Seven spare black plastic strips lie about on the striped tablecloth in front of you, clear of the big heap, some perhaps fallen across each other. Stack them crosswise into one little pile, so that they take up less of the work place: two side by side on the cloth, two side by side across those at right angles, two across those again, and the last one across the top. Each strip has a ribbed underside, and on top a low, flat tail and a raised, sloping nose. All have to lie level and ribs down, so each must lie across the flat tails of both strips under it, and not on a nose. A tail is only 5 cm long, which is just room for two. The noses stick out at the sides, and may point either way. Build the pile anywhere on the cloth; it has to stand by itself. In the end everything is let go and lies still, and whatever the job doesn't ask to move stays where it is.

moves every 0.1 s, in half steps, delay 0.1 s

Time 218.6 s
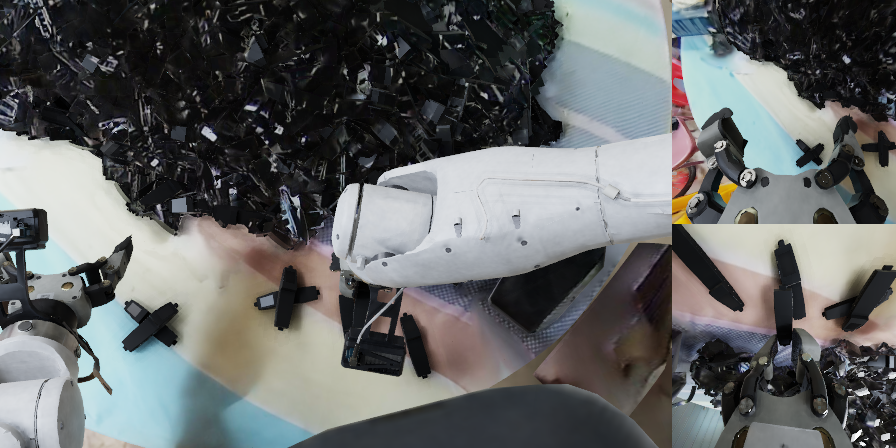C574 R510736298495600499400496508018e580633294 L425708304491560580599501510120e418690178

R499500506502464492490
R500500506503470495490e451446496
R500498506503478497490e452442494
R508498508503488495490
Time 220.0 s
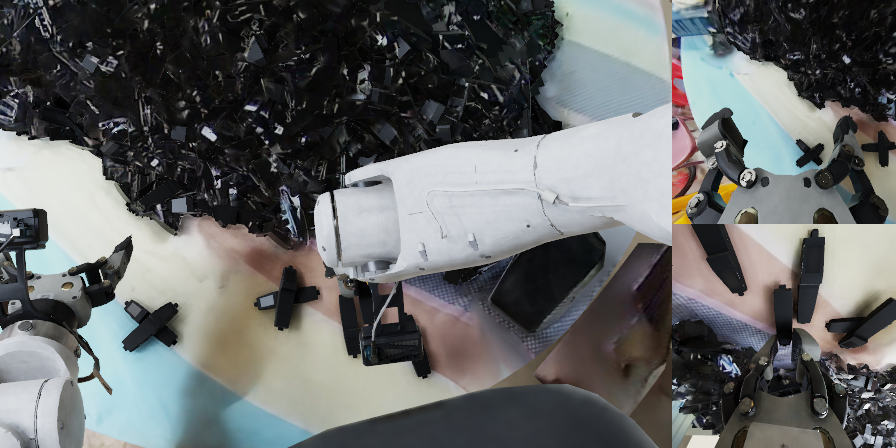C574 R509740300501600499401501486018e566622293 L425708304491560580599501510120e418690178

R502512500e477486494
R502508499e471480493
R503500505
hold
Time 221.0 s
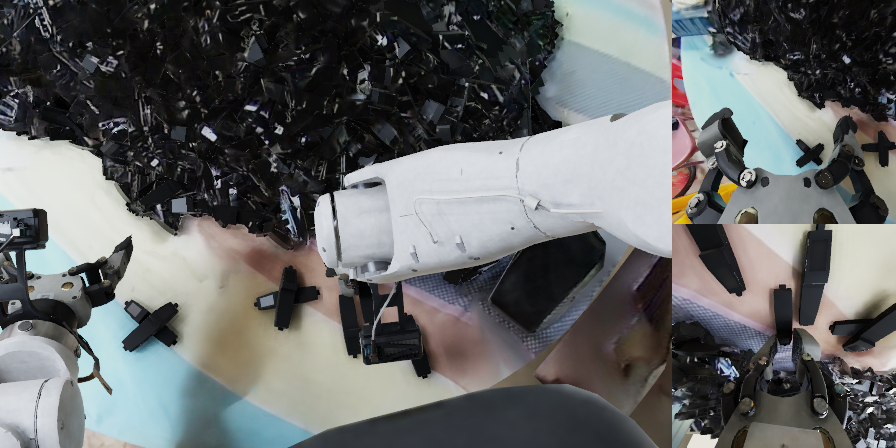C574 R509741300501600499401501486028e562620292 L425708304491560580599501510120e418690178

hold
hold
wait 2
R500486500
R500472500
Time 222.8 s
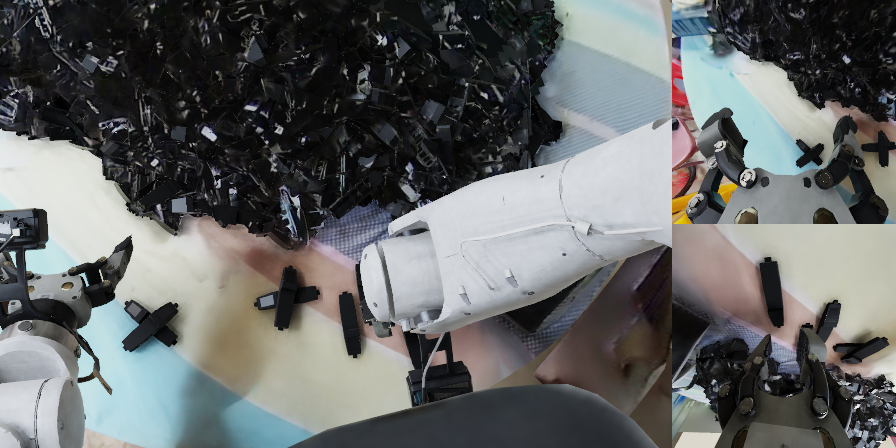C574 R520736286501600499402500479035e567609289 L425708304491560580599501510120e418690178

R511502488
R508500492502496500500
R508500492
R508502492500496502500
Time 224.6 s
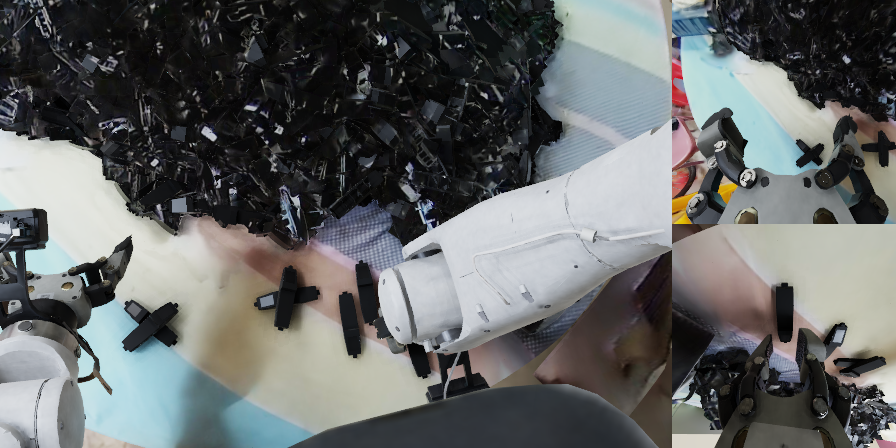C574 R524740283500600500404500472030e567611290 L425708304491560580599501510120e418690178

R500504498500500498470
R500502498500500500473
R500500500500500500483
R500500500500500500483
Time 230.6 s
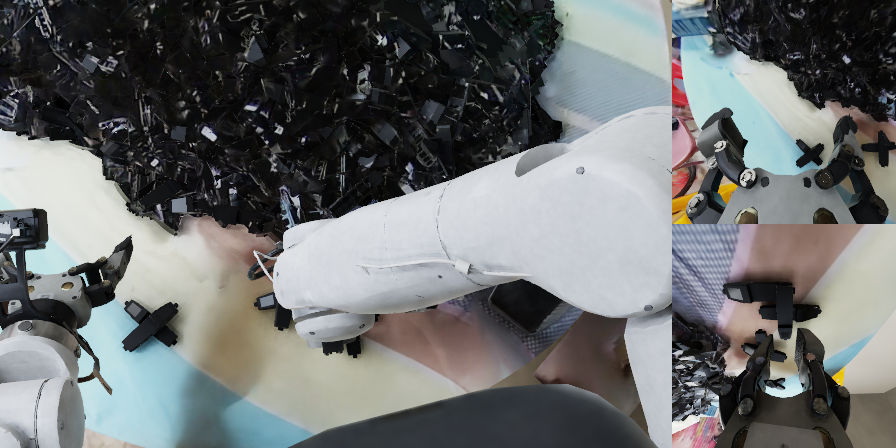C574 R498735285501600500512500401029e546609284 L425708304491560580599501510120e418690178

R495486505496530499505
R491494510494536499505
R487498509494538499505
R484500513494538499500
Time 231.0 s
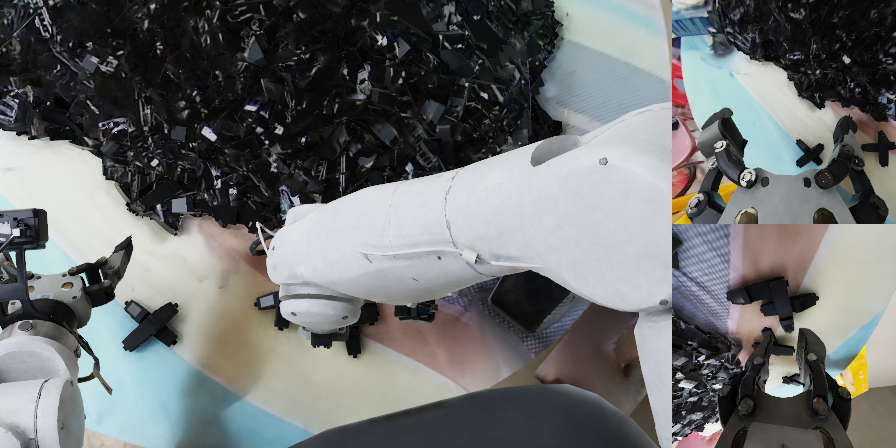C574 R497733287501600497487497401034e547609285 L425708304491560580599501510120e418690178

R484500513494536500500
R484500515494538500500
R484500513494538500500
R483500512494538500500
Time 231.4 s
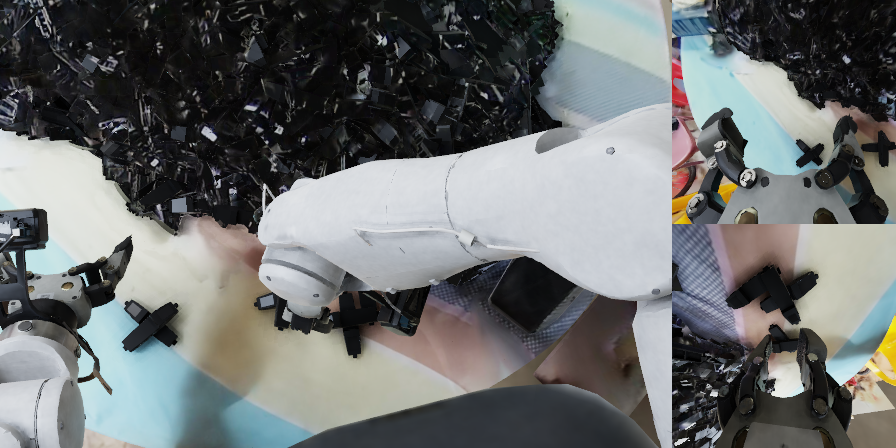C574 R494733290500600493460493408035e549613287 L425708304491560580599501510120e418690178

R484500513494538500500
R484500515493538502500
R484500513493538502500
R484500513493538502500
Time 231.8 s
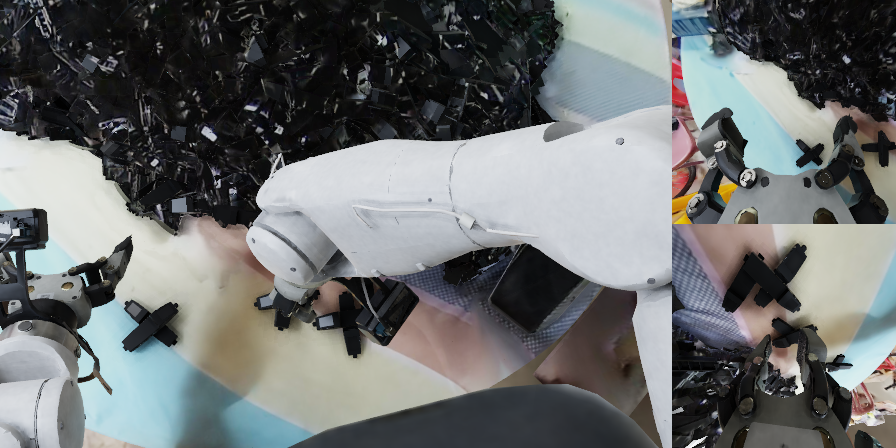C574 R491733293497599489436490424035e551616288 L425708304491560580599501510120e418690178

R485498511493538504500
R487498511495538505500
R488500507495538503500
R488500505495538505500
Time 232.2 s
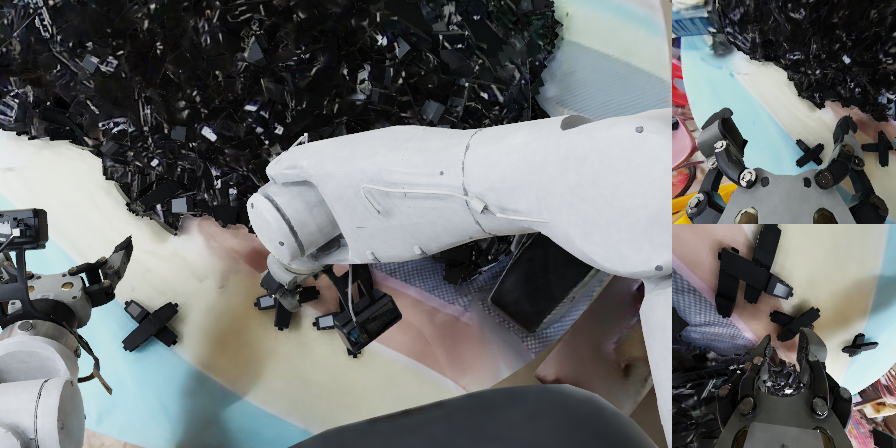C574 R488733295492599487418486445035e554620290 L425708304491560580599501510120e418690178

R491500504495538505500e532526514
R493500502495538505500
R490500498494536507500
R494500499495536505500
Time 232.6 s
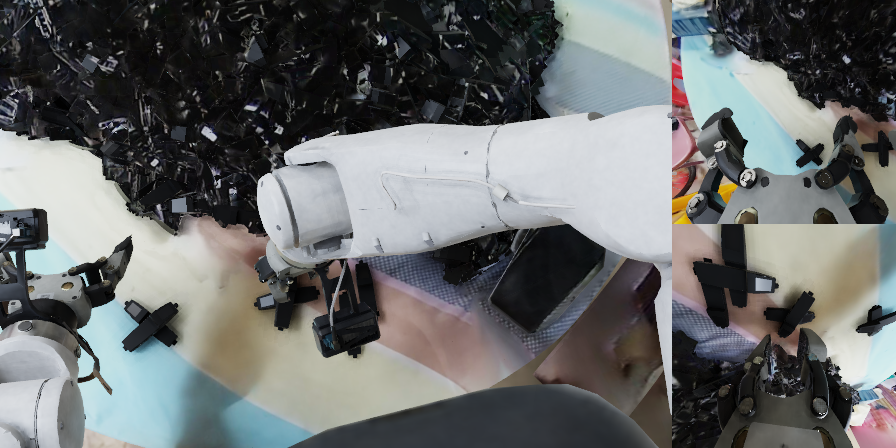C574 R487733297485598488406482470035e560624293 L425708304491560580599501510120e418690178

R496498499495538505500
R494498499494538507500
R495500497496538507500e518502502
R497500495497538505500e512496501
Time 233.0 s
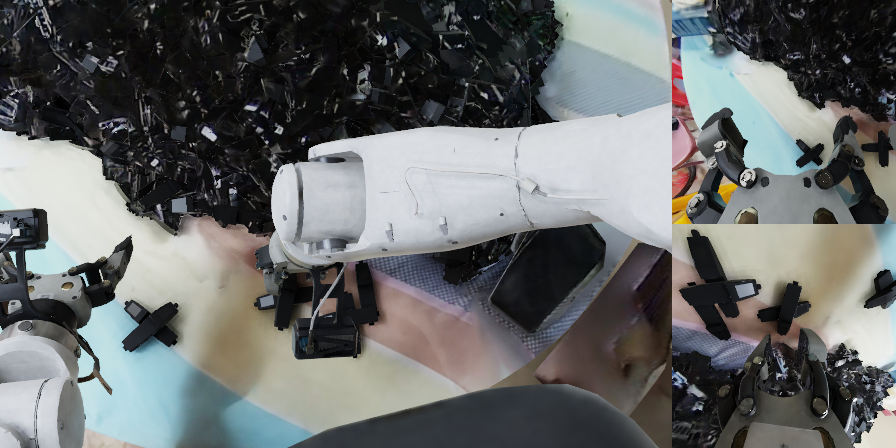C574 R486733297477597491403477500035e565628294 L425708304491560580599501510120e418690178

R502498500499528504500
R500498500497524503500
R499500498497514503500
R497500495e496492499
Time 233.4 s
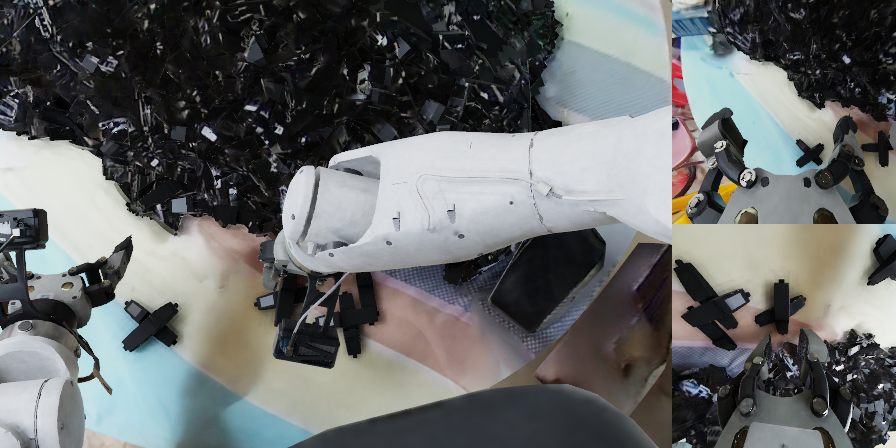C574 R486733298474596494404476516035e568628294 L425708304491560580599501510120e418690178

Re494490499
hold
hold
hold
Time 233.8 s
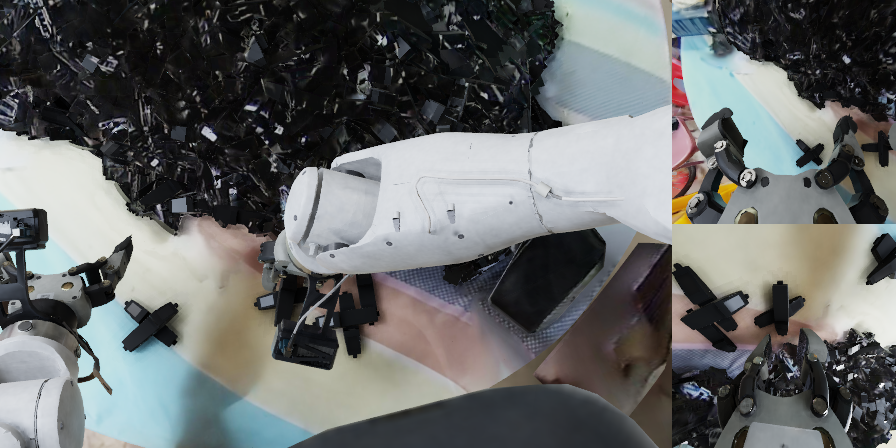C574 R486733298474596494405475516035e567628294 L425708304491560580599501510120e418690178

R499504498500500500493
R500512500501500502493
R500520500503500503500
R504524501
R502520500e490502500
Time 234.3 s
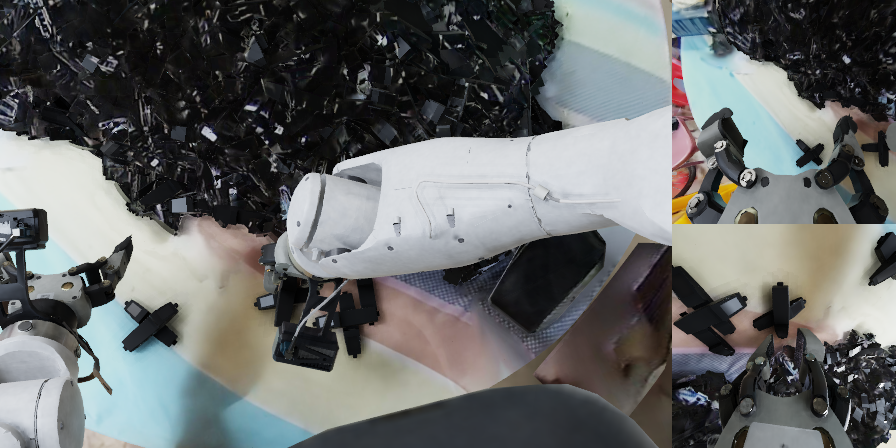C574 R486736298473596495405474516029e567629294 L425708304491560580599501510120e418690178

R500518502e490500500
R500510500
R500506500
R500504500502500500471
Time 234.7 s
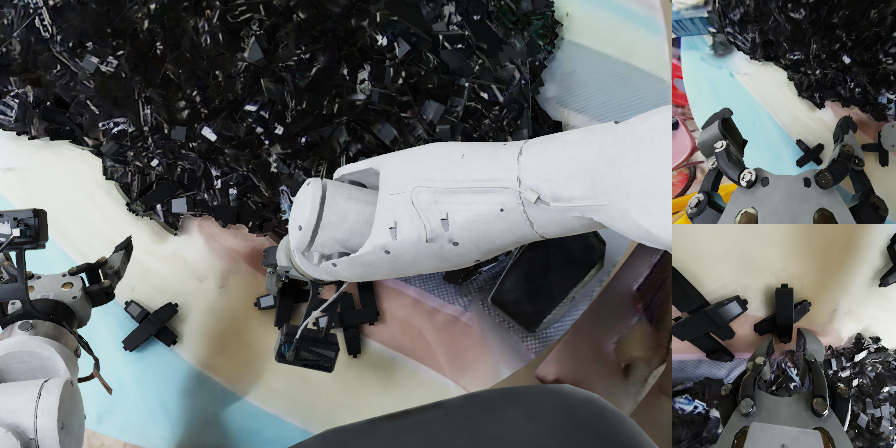C574 R486738298473596495405474516029e566629294 L425708304491560580599501510120e418690178

R500502500502500500471
R500502498500500500483
R500502498500500500483
R500502498500500500483
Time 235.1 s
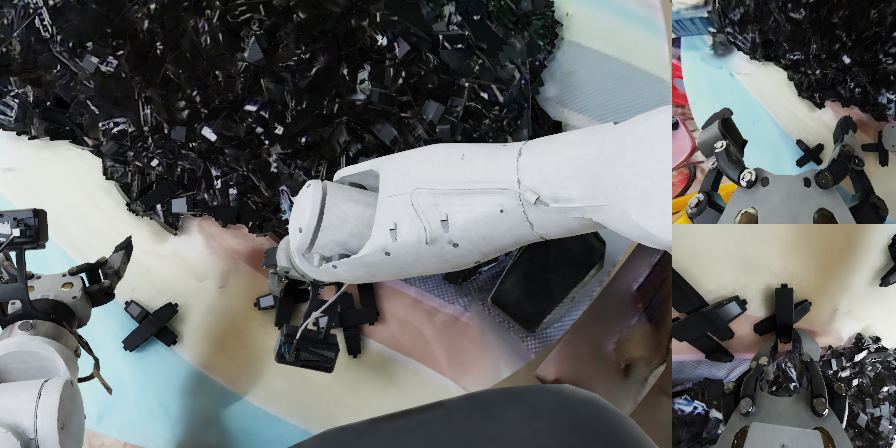C574 R486739298472596496405473516018e566628294 L425708304491560580599501510120e418690178

R500462498
R500424498
R502428507502508500490
R511458505502518499490
R530480497500528494490
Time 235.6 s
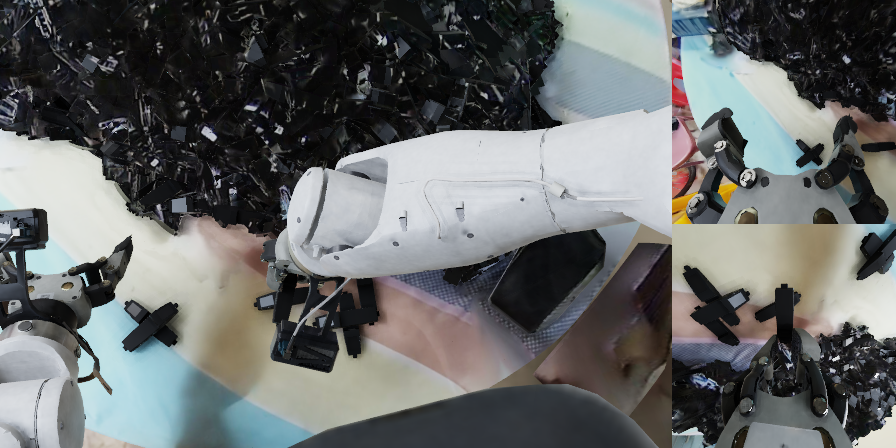C574 R487727298474596498406475522018e570622293 L425708304491560580599501510120e418690178

R540484496500534494490e518472494
R551490494500536494490e526472494
R565496494500534490490
R562498493500534492490
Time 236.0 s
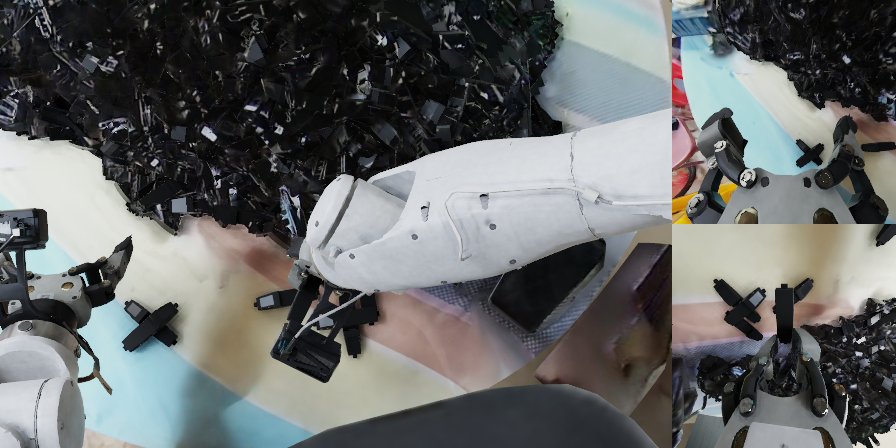C574 R498726296480598504414480546018e574618292 L425708304491560580599501510120e418690178

R553498493498536491490
R547500495496536491490
R540500498498536493490e523504500
R533498498498536493490e520508501
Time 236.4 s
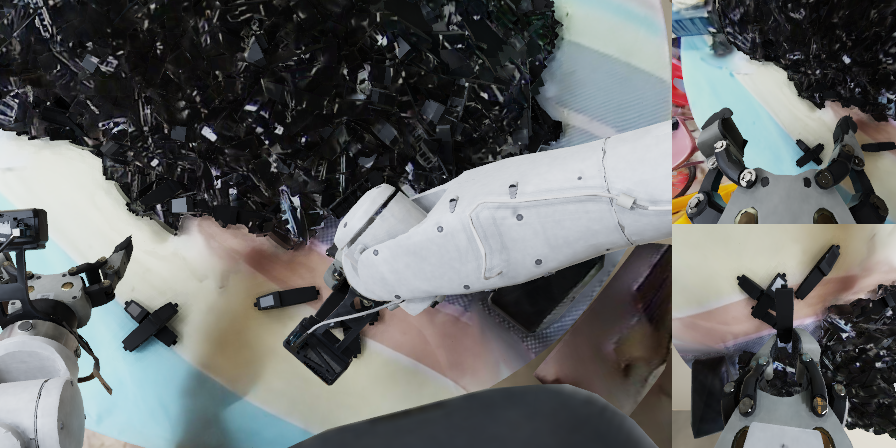C574 R508725295487599507428486568018e579616292 L425708304491560580599501510120e418690178

R527500492495536495490
R522514495495536495490
R519526497495534495490
R513522497497520495490
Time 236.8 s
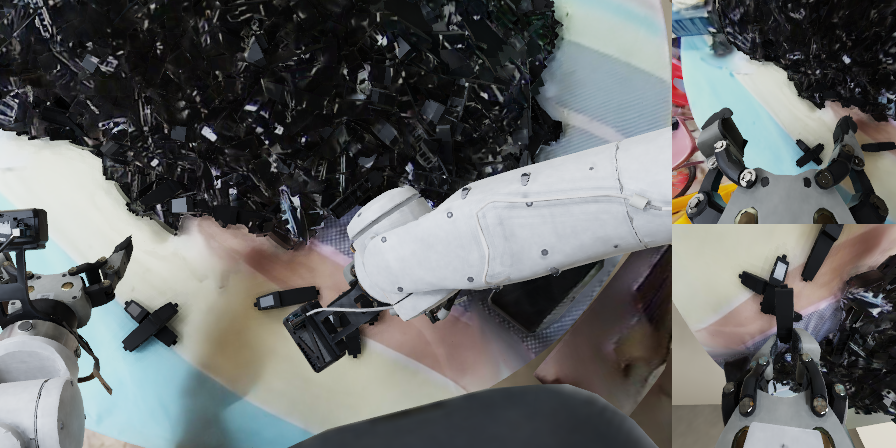C574 R513728294493600506449491585018e580618292 L425708304491560580599501510120e418690178

R509518496497516497490
R506518500497520497490
R508518500497518497490
R506516500497514497490
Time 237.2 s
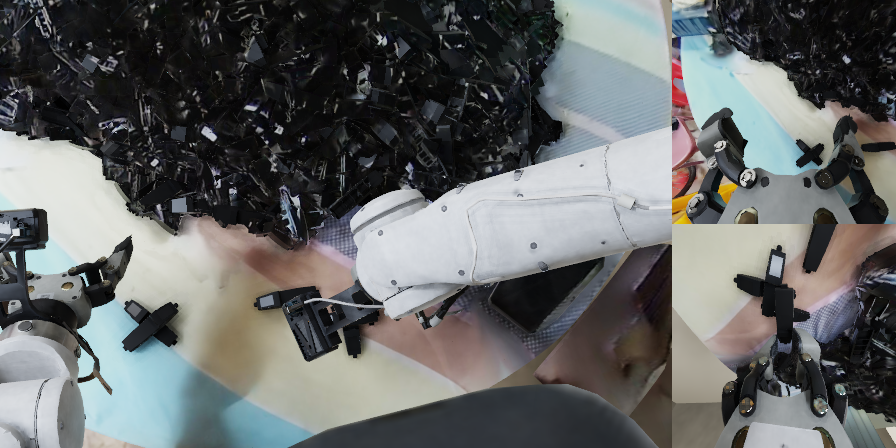C574 R514731294495600505459494591018e580621293 L425708304491560580599501510120e418690178

R506512500497510497490
R506512500497518497490
R509512498495530497490
R505508497495522497490
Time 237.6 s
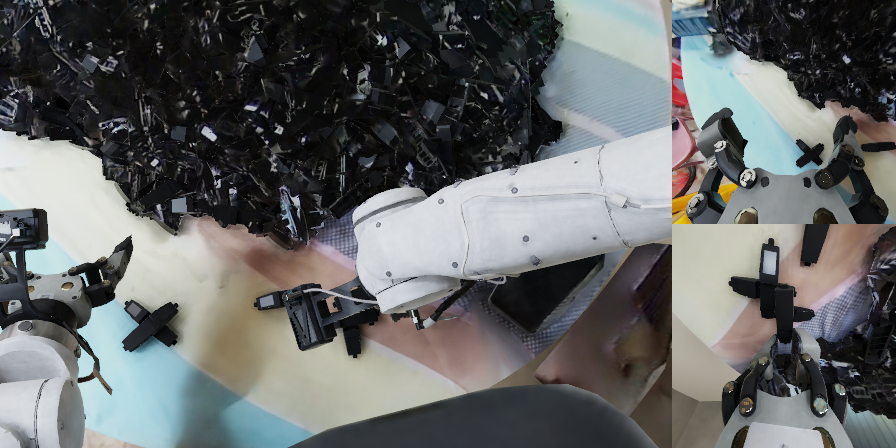C574 R516734294498600502473497596018e580623293 L425708304491560580599501510120e418690178

R502504500497518497490e508520502
R502502500497520497490e510520502
R500502498496512499490
hold
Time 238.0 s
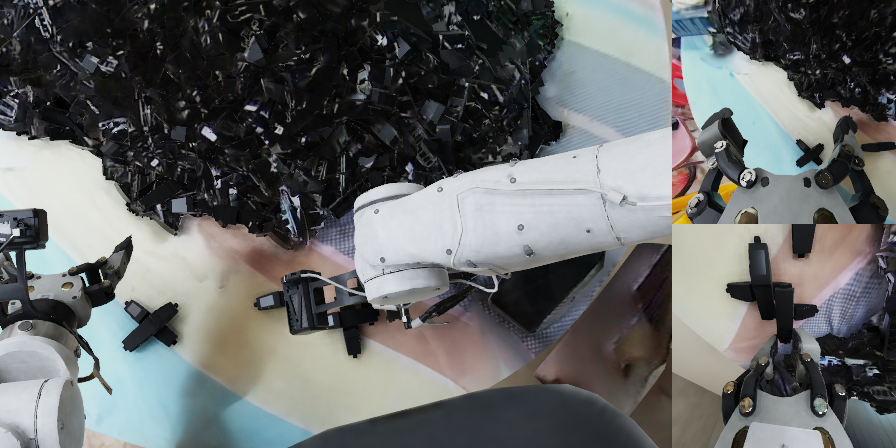C574 R516734293500600500484500599018e580626294 L425708304491560580599501510120e418690178

hold
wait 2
R502508499
R504514499498502500490
R506516501499502498490
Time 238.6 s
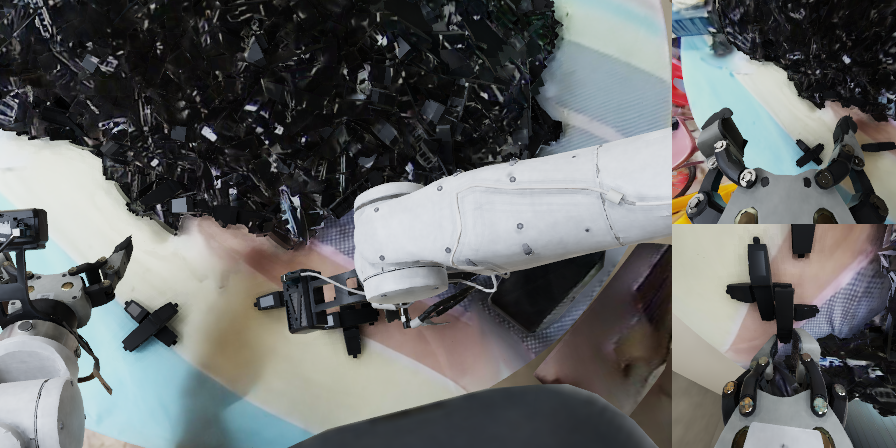C574 R517735293500600499484501599018e580627294 L425708304491560580599501510120e418690178

R504510501
R500510498
R500514498
R500512500
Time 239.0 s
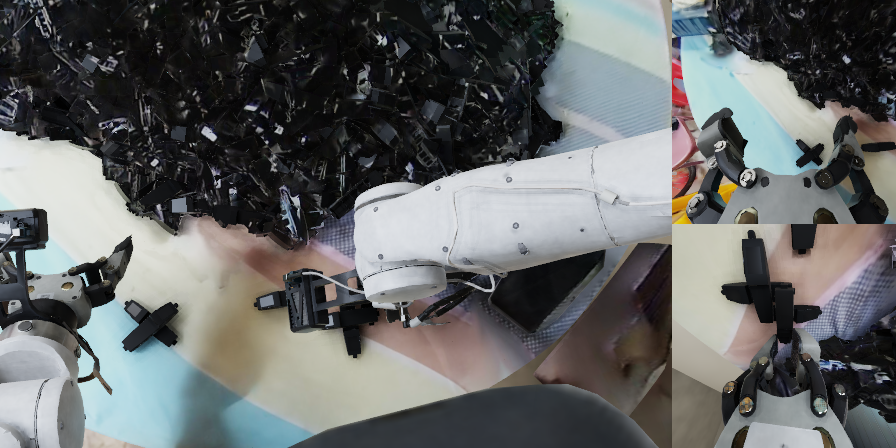C574 R517738293501600499485501599018e580628294 L425708304491560580599501510120e418690178

R500508500
R500504502
hold
hold
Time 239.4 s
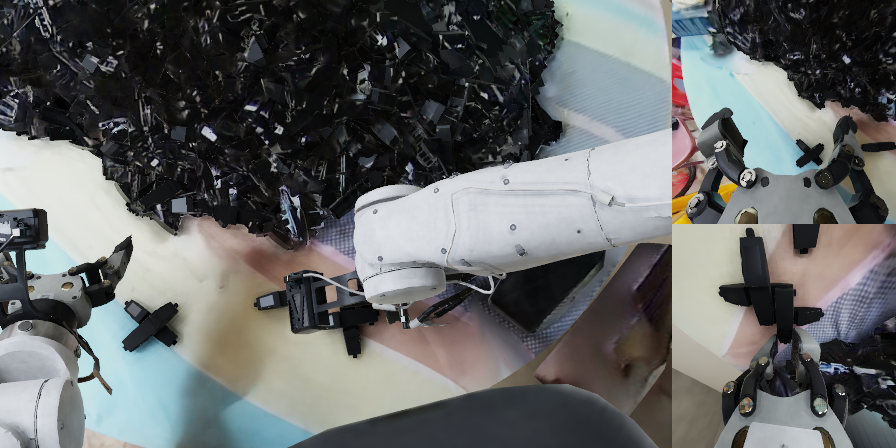C574 R517739293501600499485501599018e579629294 L425708304491560580599501510120e417690180

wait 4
R500500500500500500514 L500502498490500500500
R500500500500500500513 L500504498480502497500
R500486500500500500510 L501500502474508498492
R500472500 L502502500469512500492
R508456502 L504500501473520501491
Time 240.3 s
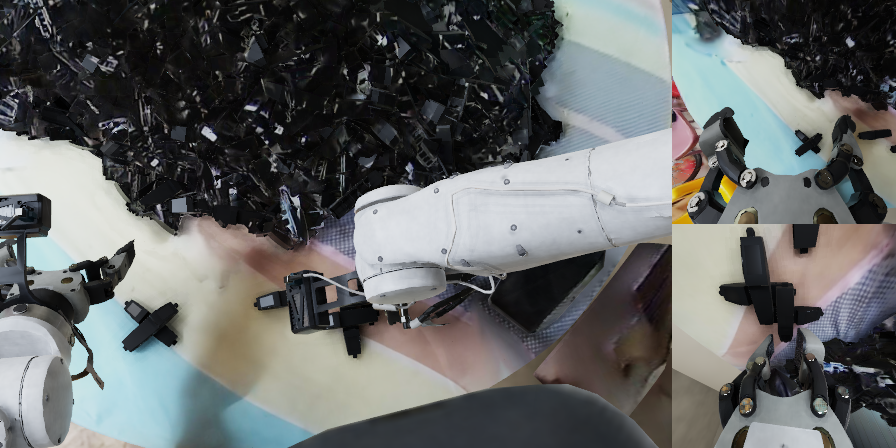C574 R517736293501600499485501599029e581627294 L426710302496575566600500505114e413688186

R516446502 L504502501477528500495
R532444502 L500506500481530503493e449454532
R547446503 L500508498483530504495e444448527
R534464502 L494506499490518506500
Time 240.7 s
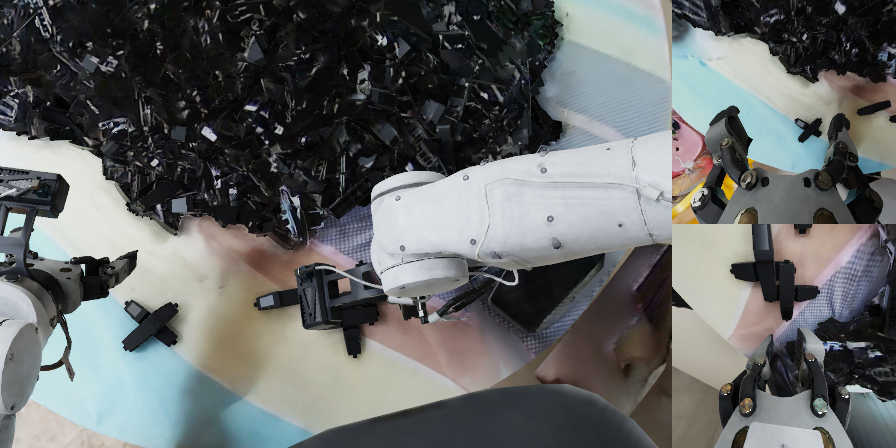C574 R523726294501600499484501599029e588622292 L428712301509584553599500483106e406682194

R539468501500500500506e551494484 L498504500493516504495
R554464499500498500506e568494476 L505508495491524502500e469464515
R550464504 L500506498491522502500e465456516
R550464504 L495508497492522506495
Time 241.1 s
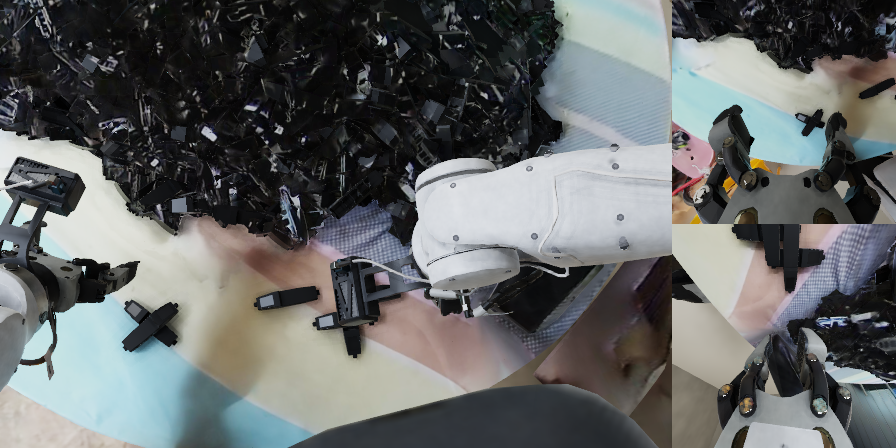C574 R532720294501600499484501599035e600619287 L429713301515587547595500469101e401676197

R559462504 L503506497493526504500
R561462505 L503508497493524504500
R561462505 L500506498493522504495e477464517
R561462503 L503506497493524502500e473458518
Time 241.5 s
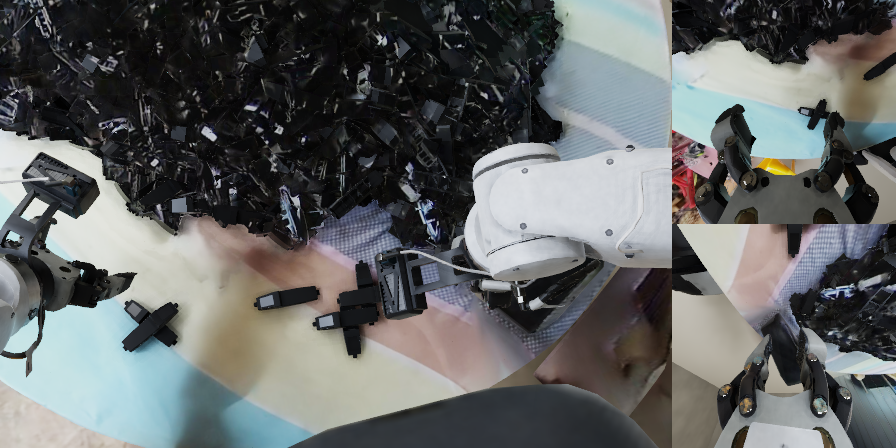C574 R545712294501600499484501599035e613617279 L431715300522590539587500452096e398672201

R559462504 L495506497494524507500
R557460504 L500508498495524505495
R557458504 L505508497495526505500
R549464502 L505506497495524503500e487470519
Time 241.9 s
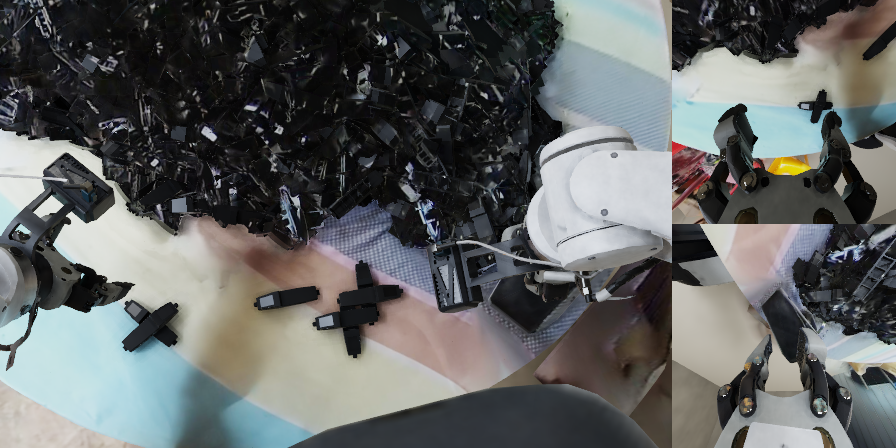C574 R557705295502600499484501599035e625619269 L431716299524592531577501436090e395667204

R549468502 L507506498495528503495e484464521
R555468501 L497510495496534509500
R551480502 L505510495496536507494
R545492503501502504500e533522452 L507510496495536505495
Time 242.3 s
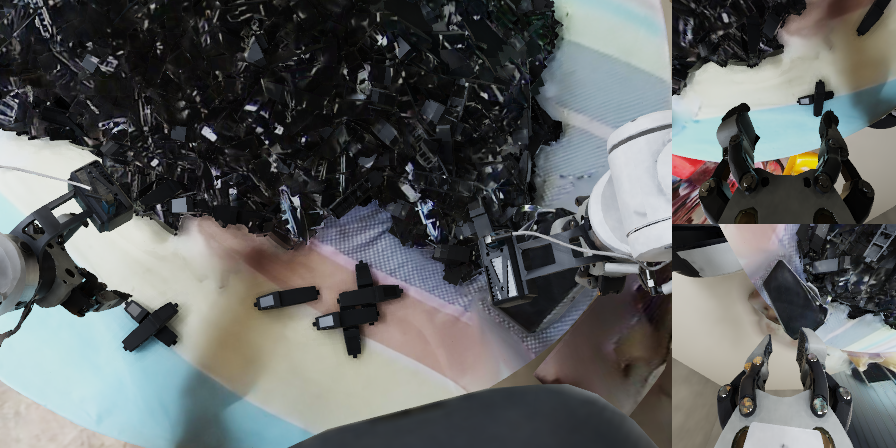C574 R568699296501600499484501599035e634623259 L432718297527594521559501419085e394662209

R539498501e525518459 L507510496497536505493e495472530
R532496504 L507510498497538505495e493466529
R526496502 L501510494496538509493
R524498502 L505508497498536508495
